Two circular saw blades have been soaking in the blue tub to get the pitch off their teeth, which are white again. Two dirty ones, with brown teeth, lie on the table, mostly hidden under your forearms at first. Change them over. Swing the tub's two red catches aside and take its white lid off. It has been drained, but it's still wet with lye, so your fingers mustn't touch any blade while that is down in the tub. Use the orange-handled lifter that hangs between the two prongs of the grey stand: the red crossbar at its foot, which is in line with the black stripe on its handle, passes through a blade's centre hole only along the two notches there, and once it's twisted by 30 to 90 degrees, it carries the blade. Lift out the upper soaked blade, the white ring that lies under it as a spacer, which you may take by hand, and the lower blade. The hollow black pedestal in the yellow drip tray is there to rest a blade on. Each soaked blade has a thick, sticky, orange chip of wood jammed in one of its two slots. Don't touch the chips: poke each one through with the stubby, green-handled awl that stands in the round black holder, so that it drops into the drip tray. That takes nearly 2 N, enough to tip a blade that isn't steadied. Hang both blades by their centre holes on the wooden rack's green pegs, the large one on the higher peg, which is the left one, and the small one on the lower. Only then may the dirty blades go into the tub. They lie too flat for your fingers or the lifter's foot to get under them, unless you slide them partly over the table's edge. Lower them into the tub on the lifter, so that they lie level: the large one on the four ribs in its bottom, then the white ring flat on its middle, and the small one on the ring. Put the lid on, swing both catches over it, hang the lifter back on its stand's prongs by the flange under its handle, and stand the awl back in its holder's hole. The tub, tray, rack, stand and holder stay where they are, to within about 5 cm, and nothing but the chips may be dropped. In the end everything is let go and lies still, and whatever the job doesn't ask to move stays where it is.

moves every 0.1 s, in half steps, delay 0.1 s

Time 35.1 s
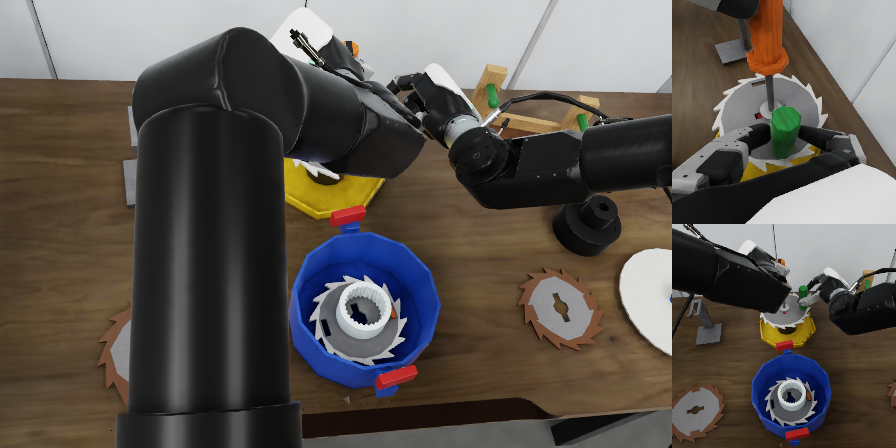C557 R535647389421559519522497597023e601583327 L523623388550557565426489567024e493564308

R496446499
R500442500
R519448494
R538454489
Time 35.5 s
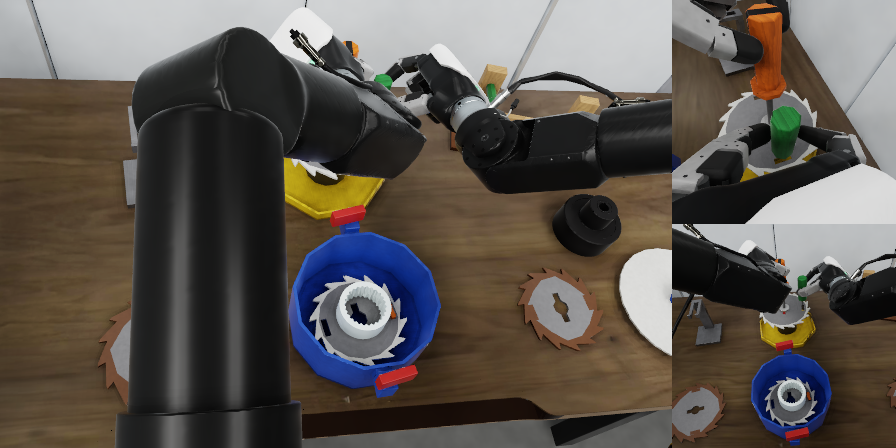C557 R535638389421558520522496598023e603577326 L523623388550557565426489567024e493564308

R585470481498498500490
R619484472
R647498470498498500490
R652508466
